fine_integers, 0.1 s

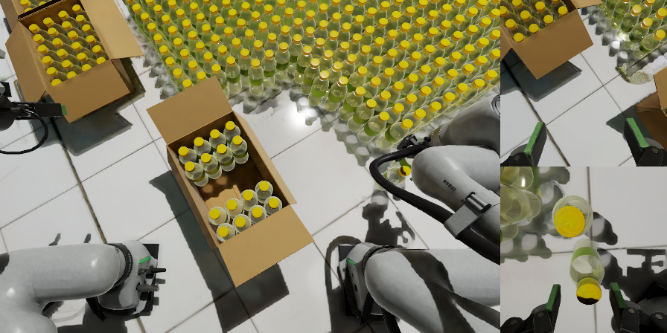R 277 -466 178, 0 -1 -100, -86 -50 0, 60. L 349 446 403, 48 1 -88, 1 -100 0, 91. Camera 59 -45 929, 28 4 -96, 1 -100 -4
27744,-46571,17753,27199,-15608,12,5974,34874,44555,40265,-30382,-167,-7816,9080

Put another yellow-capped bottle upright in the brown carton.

27319,-46402,16460,27150,-15704,15,6005,34874,44554,40268,-30382,-166,-7816,9080
